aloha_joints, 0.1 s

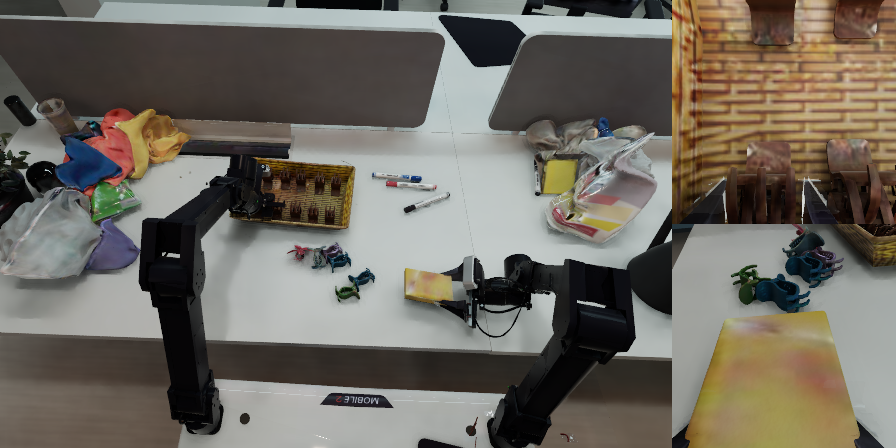R joints -10 105 47 -35 -74 -95, 287 -181 52, 14 95 -29, 99 -16 -2, 60. L joints -4 117 87 -28 -1 0, 505 269 34, 48 -3 -87, -6 -100 1, 28. Camera -113 45 896, 56 2 -83, 5 -100 1
[-0.068, 2.039, 1.510, -0.487, -0.017, 0.003, 0.32, -0.180, 1.835, 0.816, -0.613, -1.295, -1.656, 0.69]

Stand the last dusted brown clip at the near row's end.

[-0.068, 2.040, 1.508, -0.485, -0.017, 0.004, 0.46, -0.180, 1.835, 0.816, -0.613, -1.295, -1.656, 0.24]
